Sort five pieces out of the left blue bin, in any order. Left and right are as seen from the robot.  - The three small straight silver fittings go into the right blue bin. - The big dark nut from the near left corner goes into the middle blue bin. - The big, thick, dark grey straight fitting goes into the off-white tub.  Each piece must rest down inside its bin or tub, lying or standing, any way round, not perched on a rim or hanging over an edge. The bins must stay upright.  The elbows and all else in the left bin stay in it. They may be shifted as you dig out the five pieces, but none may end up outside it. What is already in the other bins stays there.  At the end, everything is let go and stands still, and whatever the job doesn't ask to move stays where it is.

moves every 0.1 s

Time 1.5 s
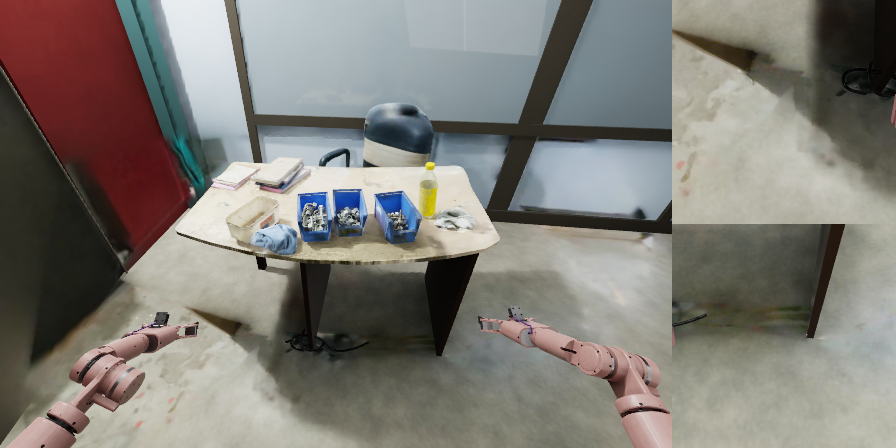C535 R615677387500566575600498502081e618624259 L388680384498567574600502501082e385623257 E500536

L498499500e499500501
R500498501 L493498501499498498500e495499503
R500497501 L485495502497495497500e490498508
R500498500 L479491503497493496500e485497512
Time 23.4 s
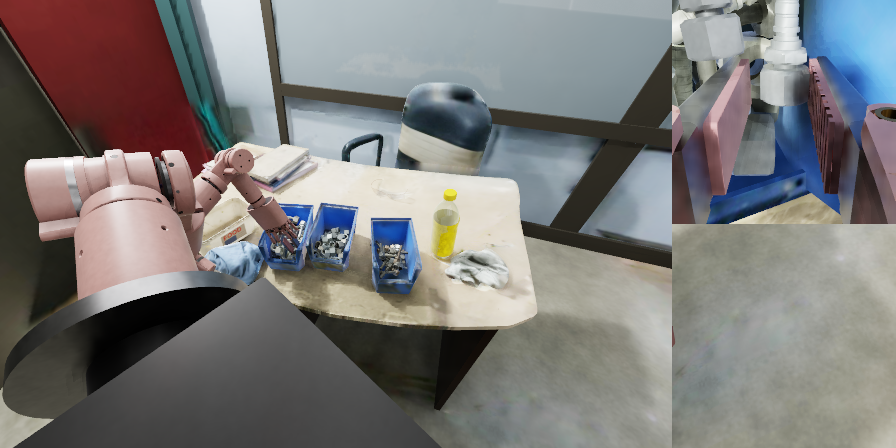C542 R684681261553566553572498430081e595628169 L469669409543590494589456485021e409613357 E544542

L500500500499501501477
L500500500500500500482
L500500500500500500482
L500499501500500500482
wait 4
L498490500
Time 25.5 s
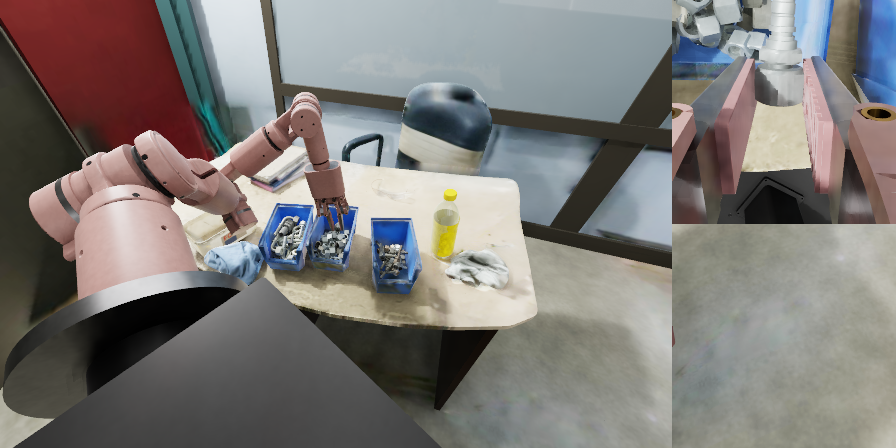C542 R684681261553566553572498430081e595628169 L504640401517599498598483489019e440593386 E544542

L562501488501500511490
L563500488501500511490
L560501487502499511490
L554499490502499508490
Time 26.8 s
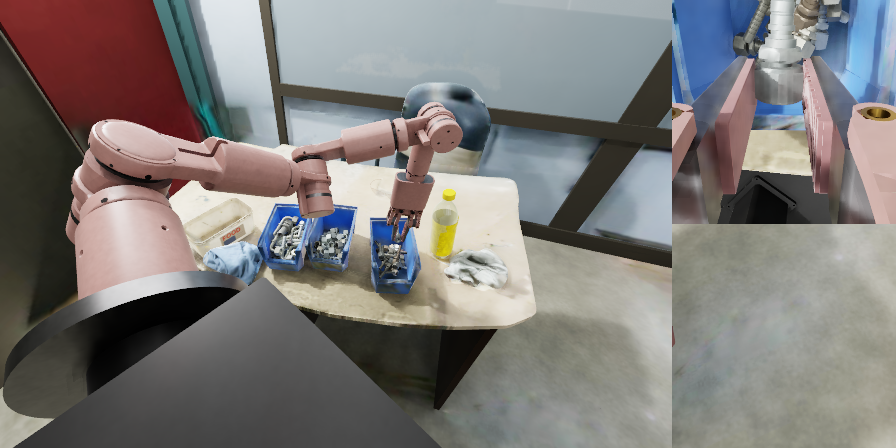C542 R684681261553566553572498430081e595628169 L542644393494600501599506492019e487575378 E544542

L497532501
L497540501
L496541500
L495540499
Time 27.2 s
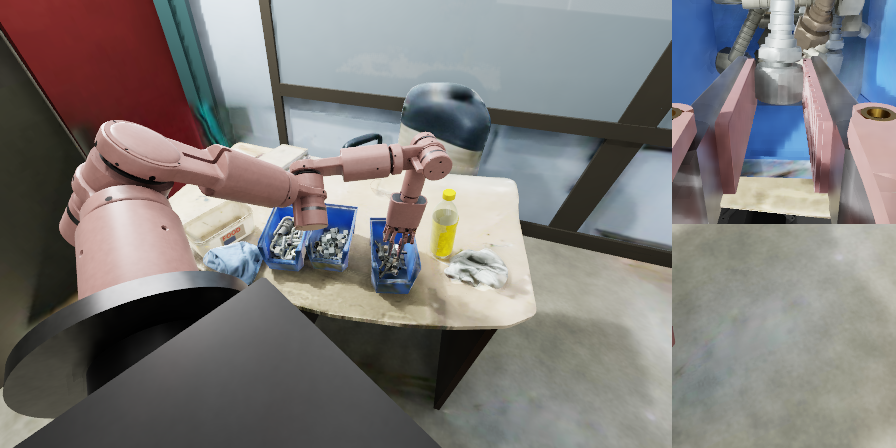C542 R684681261553566553572498430081e595628169 L541660394494600501599506492019e485581376 E544542

L496529499
L497520499
L499510500
L500502500
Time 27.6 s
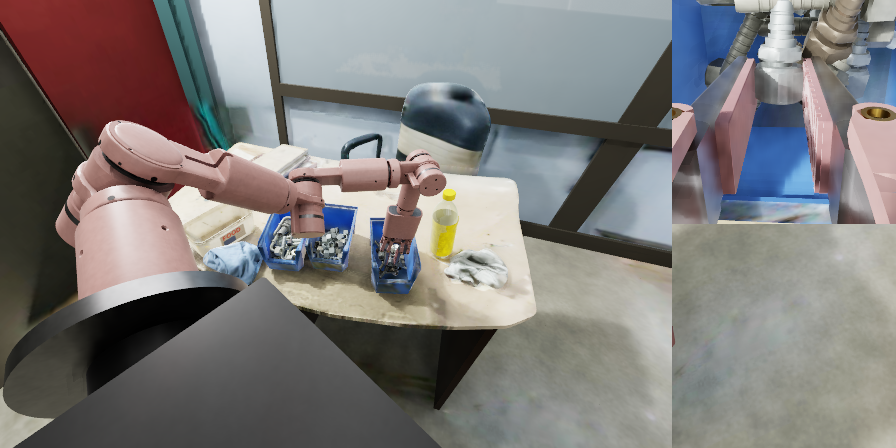C542 R684681261553566553572498430081e595628169 L540668394493600500599507492019e484585374 E544542

hold
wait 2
L500500500500499500514
L500500500500499500510
L500500500500500500508
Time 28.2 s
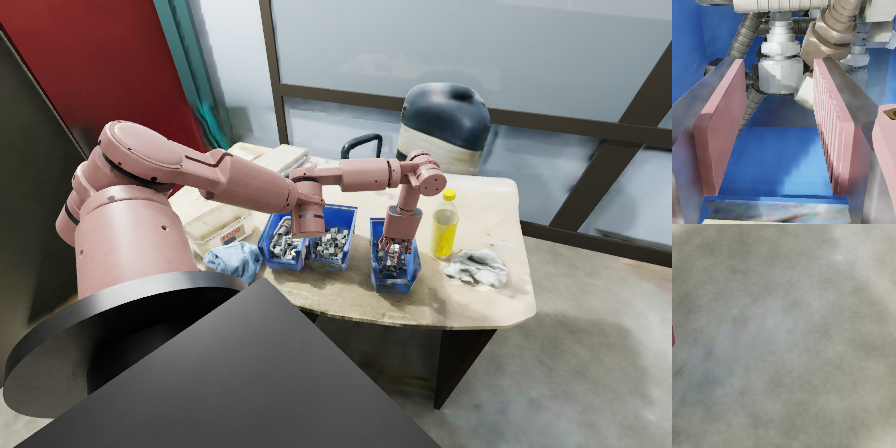C542 R684681261553566553572498430081e595628169 L540668394493600501599507492027e485585374 E544542

hold
hold
hold
L501489500
L502477500
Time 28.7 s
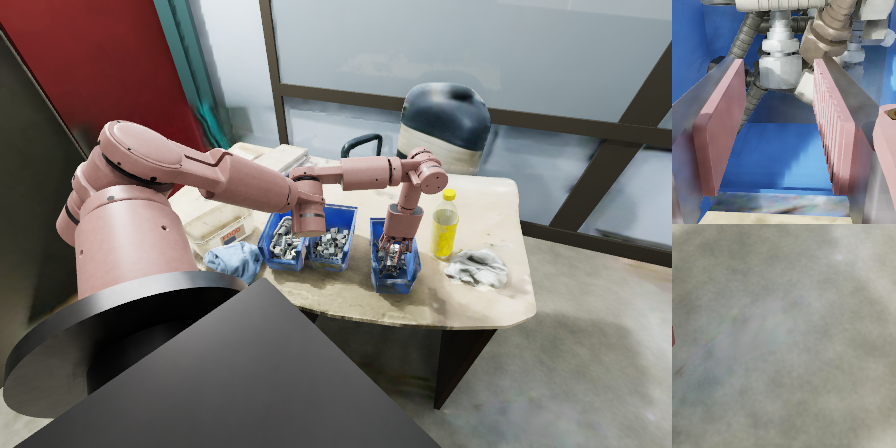C542 R684681261553566553572498430081e595628169 L541665393493600501599507492028e485583375 E544542

L503461500
L503450501
L490450509500500498500
L476452516500500497500
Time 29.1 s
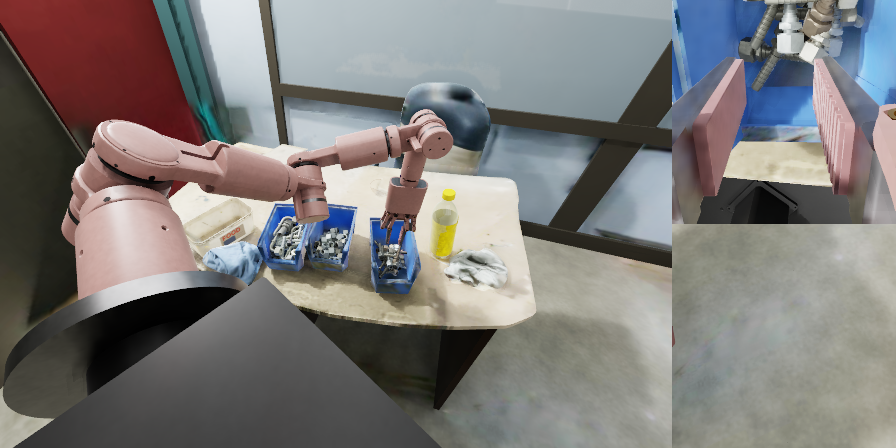C542 R684681261553566553572498430081e595628169 L540647394494600501599506491028e484578378 E544542

L459474524500500496500
L450494528500500495500
L444501530500500495500
L443503529500500496500
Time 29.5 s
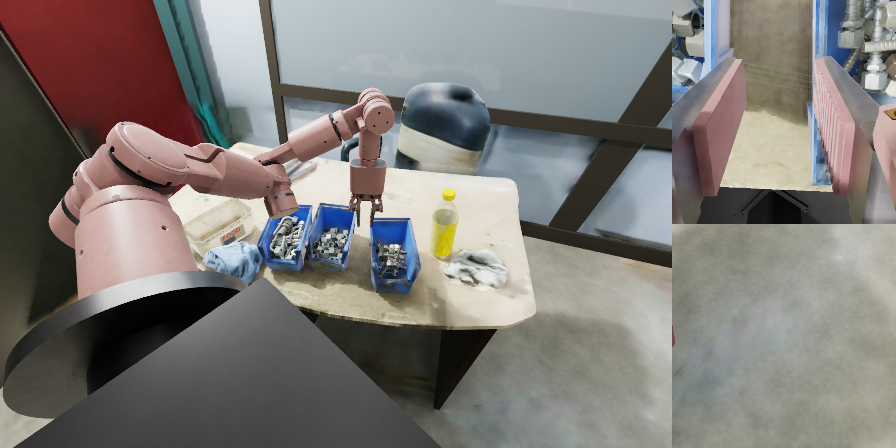C542 R684681261553566553572498430081e595628169 L517640407502600500600498491028e461584389 E544542

L443503529500499496500
L443503529499499495500
L443503529500500495500
L443502529500499496500
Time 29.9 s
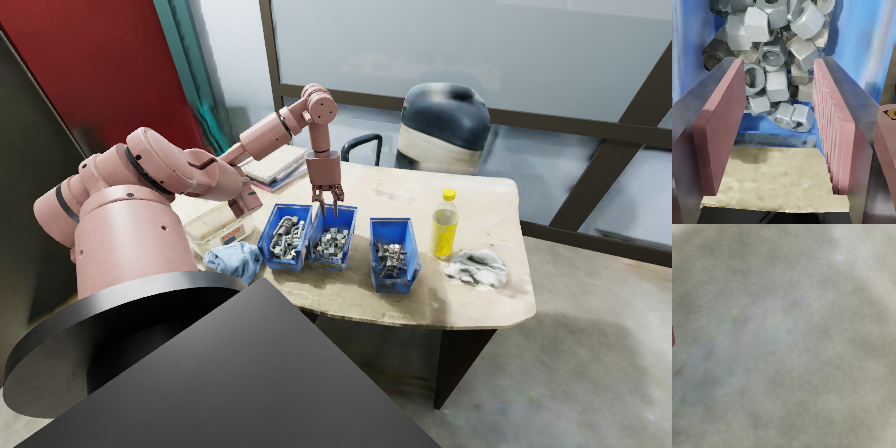C542 R684681261553566553572498430081e595628169 L493641420509600499599490490028e437587391 E544542

L442503528499499496500
L443502529500499496500
L450507525500499496500
L456511522500499496500
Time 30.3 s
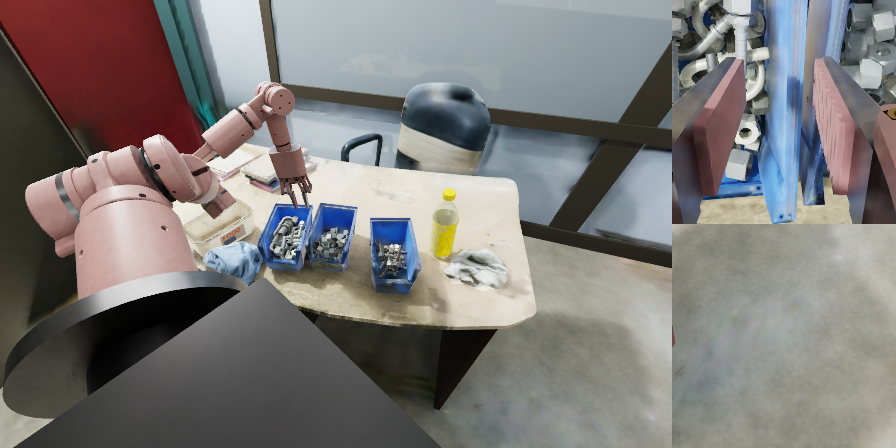C542 R684681261553566553572498430081e595628169 L471643432516599499598484490028e420587389 E544542

L476516511
L493519504
L499511501
L499503499
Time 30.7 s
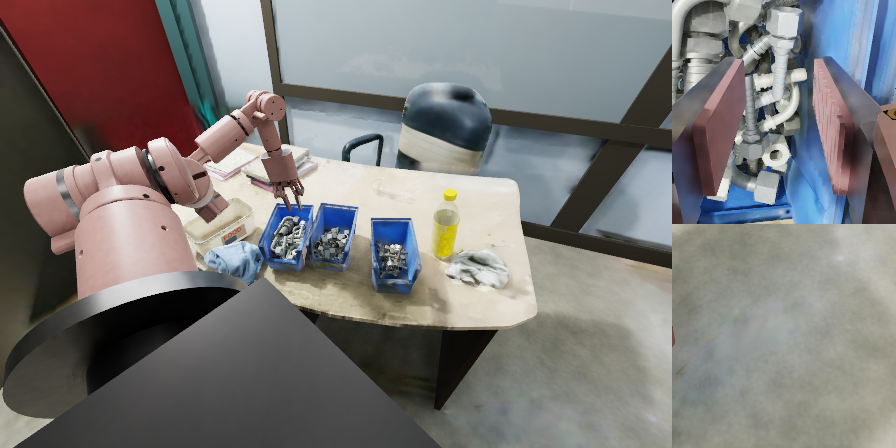C542 R684681261553566553572498430081e595628169 L467648434518598499598482491028e417588387 E544542

hold
hold
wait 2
L503509501500501501500
L506518501
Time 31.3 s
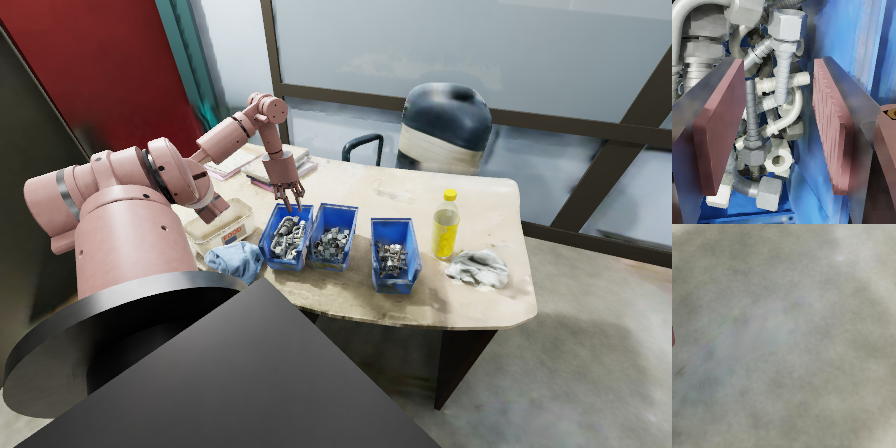C542 R684681261553566553572498430081e595628169 L468651434517599499598483490028e418589387 E544542

L507525500499501502500
L507529500
L505524499
L503519499
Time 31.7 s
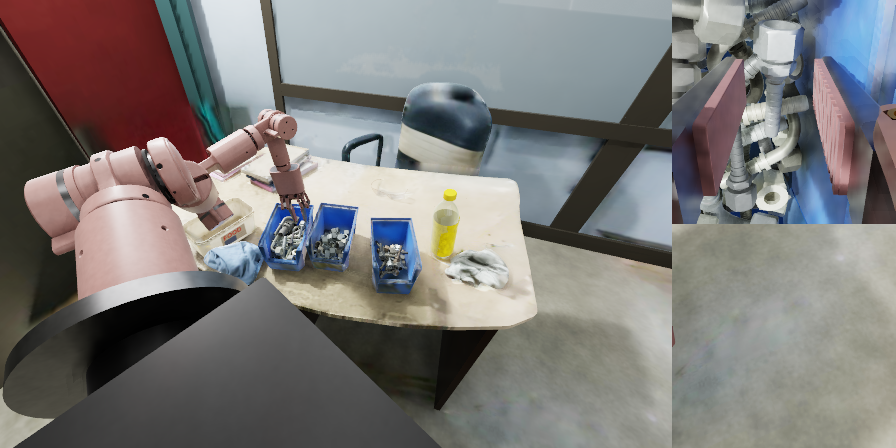C542 R684681261553566553572498430081e595628169 L470661435515599499598485490028e420592386 E544542

L501509500
L500502499
hold
hold
L501503500501500501500
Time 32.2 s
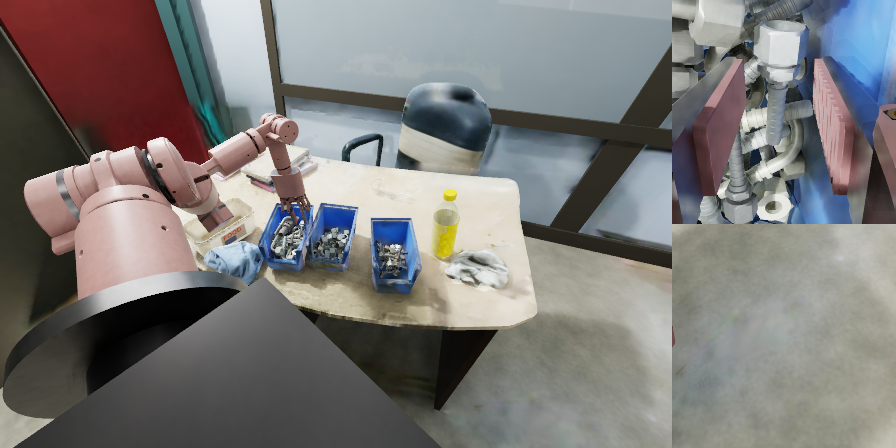C542 R684681261553566553572498430081e595628169 L470663435515599499598485490028e421593385 E544542

L501507500
L501508499
L501508500
L501507500
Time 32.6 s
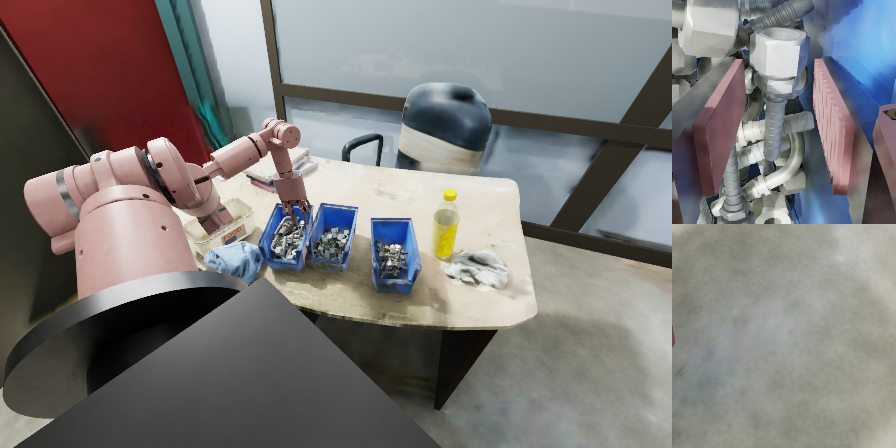C542 R684681261553566553572498430081e595628169 L471666435514599499598486490028e421594385 E544542

L501506499
L501505499
L501504500
L500503500
